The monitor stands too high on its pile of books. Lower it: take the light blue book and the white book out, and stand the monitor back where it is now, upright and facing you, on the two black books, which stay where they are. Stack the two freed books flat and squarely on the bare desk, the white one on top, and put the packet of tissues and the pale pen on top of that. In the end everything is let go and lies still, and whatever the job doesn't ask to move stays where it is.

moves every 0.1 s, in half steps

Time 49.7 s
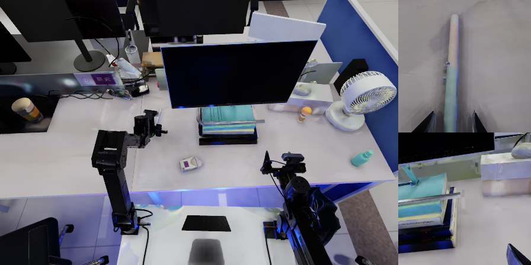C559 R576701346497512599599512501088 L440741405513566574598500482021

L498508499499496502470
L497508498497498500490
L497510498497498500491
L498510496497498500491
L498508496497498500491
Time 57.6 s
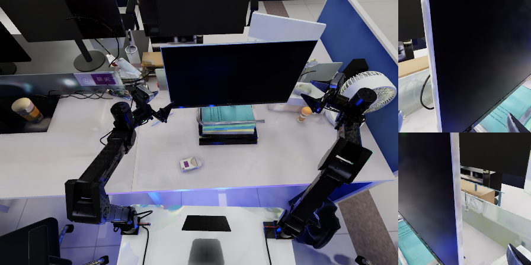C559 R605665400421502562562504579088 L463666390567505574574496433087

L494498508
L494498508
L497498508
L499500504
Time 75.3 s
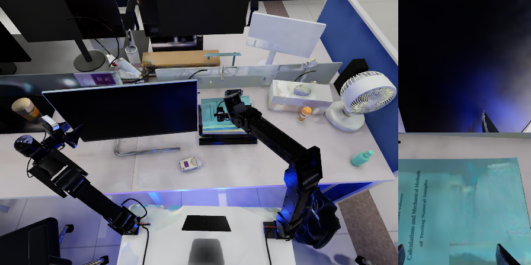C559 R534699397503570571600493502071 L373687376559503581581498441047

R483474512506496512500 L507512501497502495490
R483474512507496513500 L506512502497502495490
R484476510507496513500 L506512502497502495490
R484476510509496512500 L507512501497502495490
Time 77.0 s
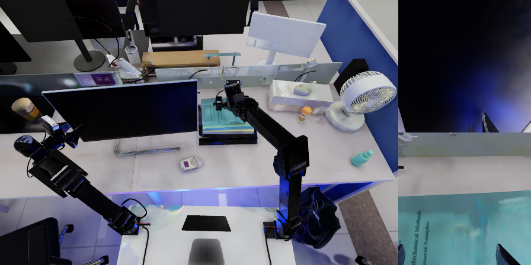C559 R533701415498568574600500503071 L373687375559503581581498441047

R501540567 L507512501497502495490
R502540565 L506512502497502495490
R503542564494500498500 L506512502497502495490
R505542565494500498500 L507512501497502495490
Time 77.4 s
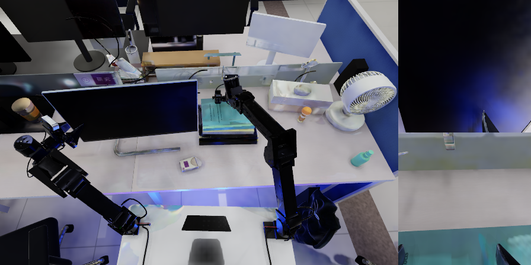C559 R533706427498567574600501503071 L373687375559503581581498441047

R503538548494498498500 L507512501497502495490
R502540542494498498500 L506512502497502495490
R503536548494500498500 L506512502497502495490
R502544540492500497500 L507512501497504495490
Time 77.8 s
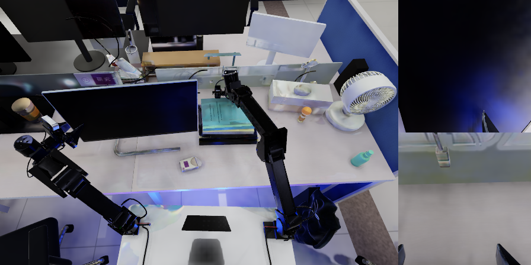C559 R534711439498568574600501502071 L373687375559503581581498441047

R503552525490498497500 L507512501497502495490
R503556510490498497500 L507512501497502495490
R502560501490498497500 L507512501497504495490
R502560491485500496500 L506512502497502495490
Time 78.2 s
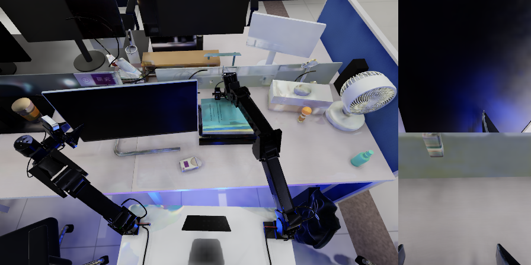C559 R534720442499571570600500502071 L373687375559503581581498441047

R501562483482498496500 L507512501497502495490
R504564472479498494500 L507512501497502495490
R504572465475498493500 L506512502497502495490
R506582454468498493500 L506512502497502495490
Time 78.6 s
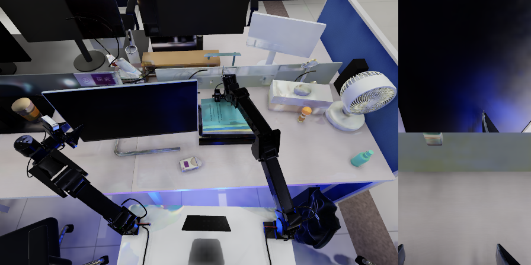C559 R534722442499572569600498503070 L373687375559503581581498441047

R506592441461498492500 L507512501497502495490
R504590430458498492500 L507512501497502495490
R504588417453496491500 L506512502497502495490
R503584408451496492500 L506512502497502495490
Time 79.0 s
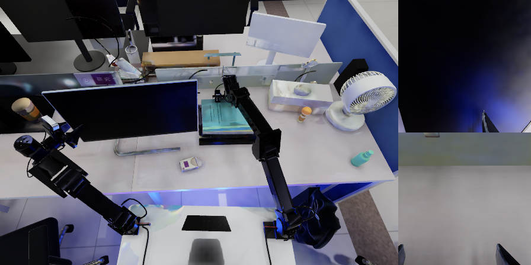C559 R535722439500575567600498503070 L373687375559503581581498441047

R501580404449496493500 L507512501497502495490
R500576403448496495500 L506512502497502495490
R498570405447496494500 L506512502497502495490
R497566404448496495500 L507512501497502495490
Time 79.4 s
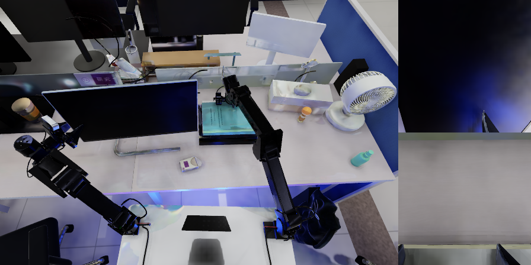C559 R536722433500581559600498502070 L373687375559503581581498441047

R496562408452496496500 L507512501497502495490
R494562407458494495500 L506512502497504495490
R496562405464494494500 L506512502497504495490
R494560407468494495500 L507510501497502495490
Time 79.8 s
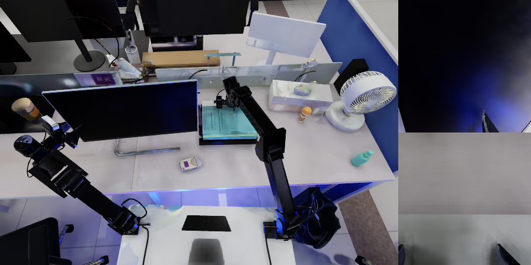C559 R536722425501585552600498501070 L373687375559503581581498441047

R495560409470494497500 L507510501497502495490
R495560409470494497500 L506512502497502495490
R496560408468494495500 L507512501497502495490
R493550431475494496500 L507512501497502495490
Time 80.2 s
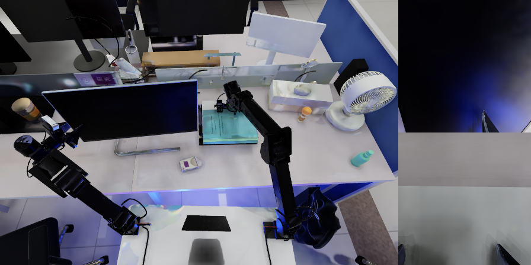C559 R536722419500585553600499501070 L373687375559503581581498441047

R493540454480494497500 L507512501497502495490
R492530471486496499500 L506512502497502495490
R492520481490496500500 L506512502497502495490
R491512488494496501500 L507512501497502495490
R491506493496498502500 L507512501497502495490
R491488493 L506512502497502495490
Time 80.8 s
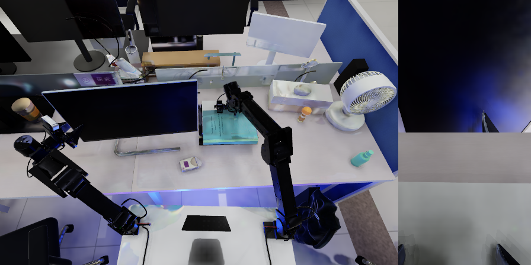C559 R536721418500585553600499502070 L373687375559503581581498441047

R491468495 L507512501497504495490
R498454496 L507512501497502495490
R501454493494498498500 L507512501497502495490
R501482488492498497500 L507512501497502495490
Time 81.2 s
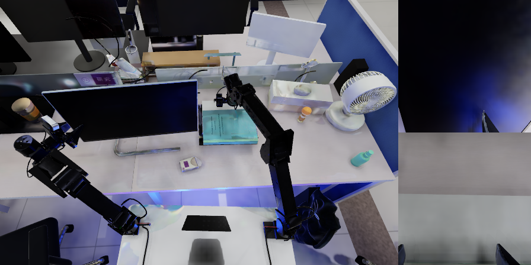C559 R534710419498584554600501503070 L373687375559503581581498441047

R501506488492500497500 L506512502497502495490
R503518490492500497500 L506512502497502495490
R501516493 L507512501497502495490
R499512494 L507512501497504495490
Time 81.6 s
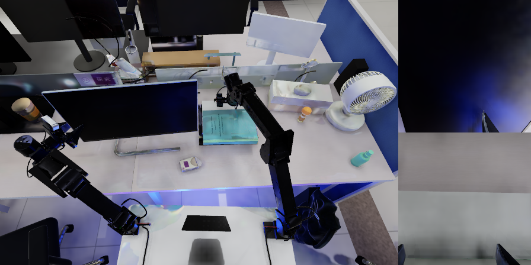C559 R535710419498585553600500503070 L373687375559503581581498441047

R499512494 L506512502497504495490
R501510496 L507510501497502495490
R501506498 L507510501497502495490
L507512501497502495490
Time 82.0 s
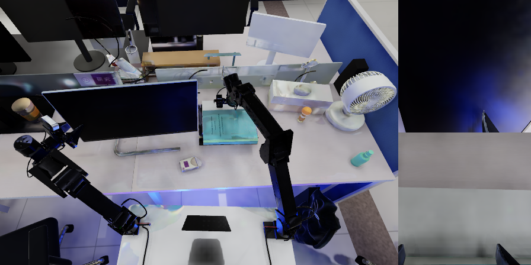C559 R535711418499586551600500503070 L373687375559503581581498441047

L507512501497502495490
L507512501497502495490
L506510502497502495490
L506512502497502495490
R501496488504504508500 L507512501497502495490
R503490477507510513500 L507510501497502495490
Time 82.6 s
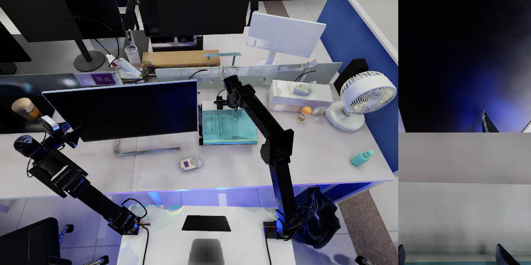C559 R535713417499586551600499503070 L373687375559503581581498441047

R500474467514516524500 L506512502497502495490
R497460465520520533500 L507512501497502495490
R495460461522522537506 L507512501497502495490
R495460458520524539506 L507510501497504495490
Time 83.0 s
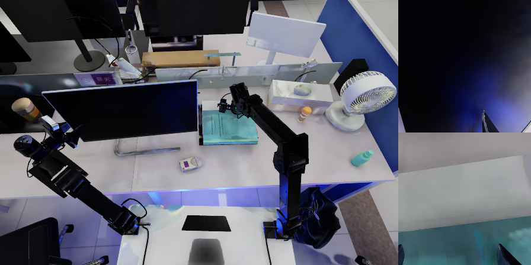C559 R537709407492581558598517489074 L373687375559503581581498441047

R496460456520524539507 L506510502497502495490
R497460455520524539500 L507512501497502495490
R497462455520524539505 L507512501497502495490
R497462455522524540500 L507512501497502495490
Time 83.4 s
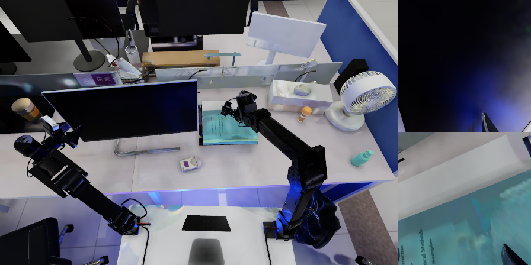C559 R538704397486572568589539478080 L373687375559503581581498441047

R497466455522524540505 L506512502497502495490
R498468458520524539500 L506512502497502495490
R498474460520524539505 L507512501497502495490
R498478460520524539500 L507510501497502495490
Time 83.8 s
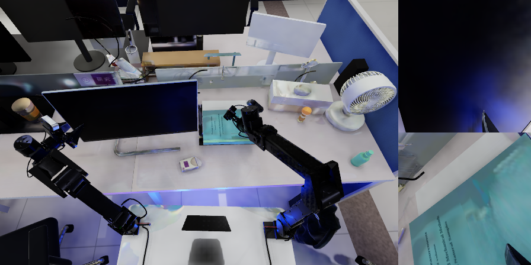C559 R538700388482560578574560471086 L373687375559503581581498441047

R497484455519526538500 L507512501497502495490
R494486449519526538500 L506512502497502495490
R492496445520526539500 L506512502497502495490
R492504445520526539500 L507510501497502495490
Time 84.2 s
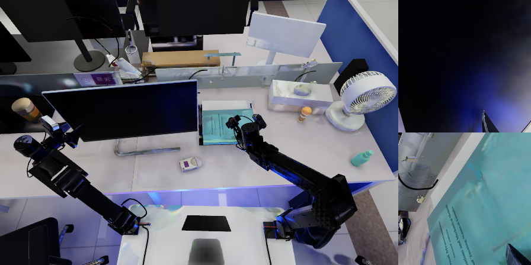C559 R536701377483548586555577468087 L373687375559503581581498441047

R489510449520526539500 L507510501497502495490
R488510450520526539500 L506512502497502495490
R490512451520526539500 L506512502497502495490
R492510455522526537500 L507510501497502495490
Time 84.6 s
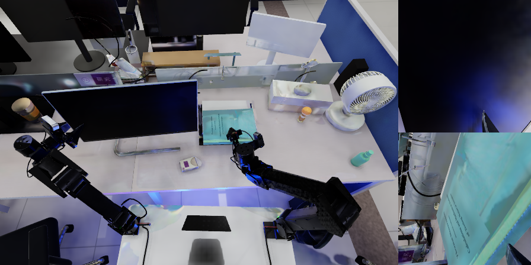C559 R534705366488535593532590470087 L373687375559503581581498441047

R495502473515518527500 L507510501497502495490
R499508482512516524500 L506512502497504495490
R499516482512516524500 L506512502497504495490
R498518483509514517500 L507510501497502495490
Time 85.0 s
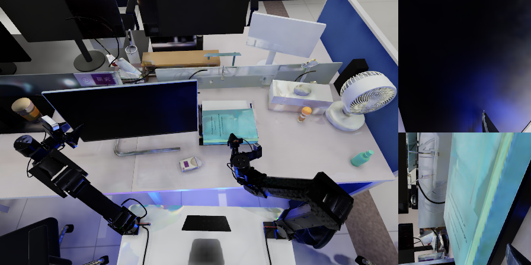C559 R533709362493528596517595474087 L373687375559503581581498441047

R501510493509512517500 L507510501497502495490
R502510497509510515500 L507512501497502495490
R504514498506508512500 L506512502497502495490
R501512498506506512500 L506512502497504495490
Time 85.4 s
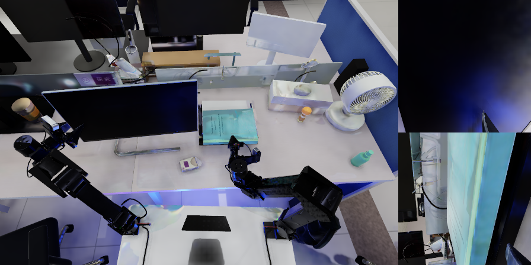C559 R533711362496524597509597477087 L373687375559503581581498441047

R501512498507506511500 L507510501497502495490
R501514498505506509500 L507510501497502495490
R503512500505506509500 L507512501497502495490
R503506500504504508500 L507510501497502495490
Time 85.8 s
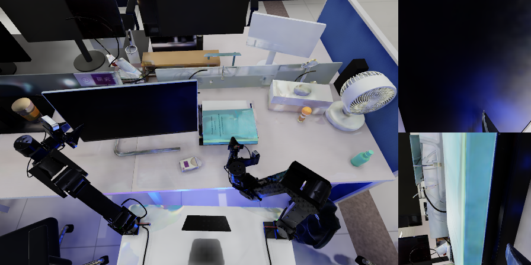C559 R533714362499521598503598479087 L373687375559503581581498441047

L506512502497502495490
L506512502497502495490
L507510501497502495490
L507510501497502495490
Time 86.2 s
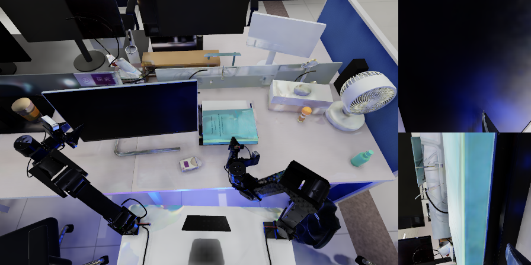C559 R533714362499520598501598480087 L373687375559503581581498441047

L506512502497502495490
L506512502497502495490
L507510501497502495490
L507510501497502495490
L506512502497502495490
L506512502497502495490
L506510502497502495490
L507510501497502495490
R499506517 L507512501497504495490
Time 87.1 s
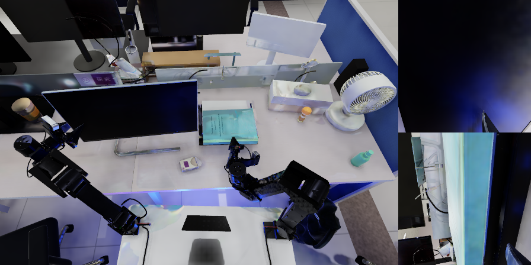C559 R533714362499520598501598480087 L373687375559503581581498441047

R498512534 L506512502497502495490
R497512549 L507510501497502495490
R495510555 L507510501497502495490
R496508558 L506512502497502495490
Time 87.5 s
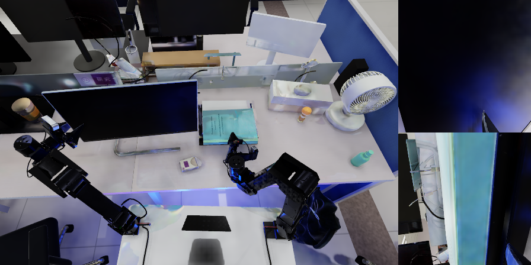C559 R533717371500520598501598480087 L373687375559503581581498441047

R494508556 L506512502497504495490
R494508553 L507510501497502495490
R495508552 L507510501497502495490
R495504532501498498460 L506512502497504495490
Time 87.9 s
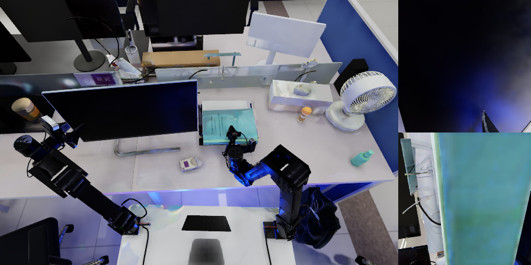C559 R533719380500520598501598480080 L373687375559503581581498441047

R497500513501498498460 L506510502497502495490
R496498502500498500460 L507510501497502495490
R496496502500498500460 L507510501497502495490
R498492503502498501460 L506512502497502495490
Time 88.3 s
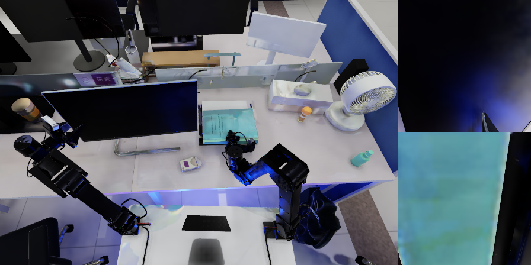C559 R533720381500522598501598478027 L373687375559503581581498441047

R498484506506500502472 L506512502497502495490
R499496502501498498476 L507510501497502495490
R497496500501498498476 L507510501497502495490
R496496502501498498476 L506512502497502495490
R498478499506498499490 L506512502497502495490
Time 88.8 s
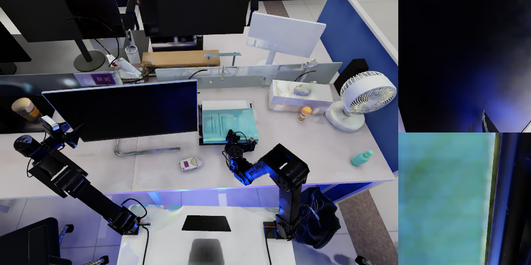C559 R533719381500520598501598480025 L373687375559503581581498441047

R498462496510498500490 L507510501497502495490
R499444492516500500490 L507510501497502495490
R497432490520500500490 L506510502497502495490
R496426492523500503490 L506512502497502495490
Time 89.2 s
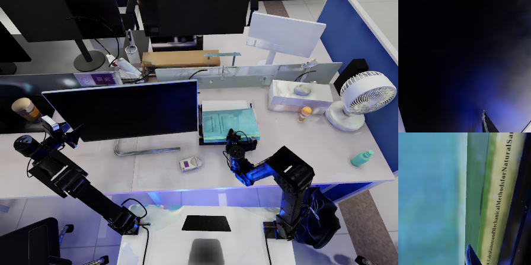C559 R533715379499517598506598483023 L373687375559503581581498441047

R498422493525502507490 L507512501497502495490
R498428499523502513490 L507510501497502495490
R500436503520504516490 L506510502497502495490
R503442505519506518490 L506510502497504495490
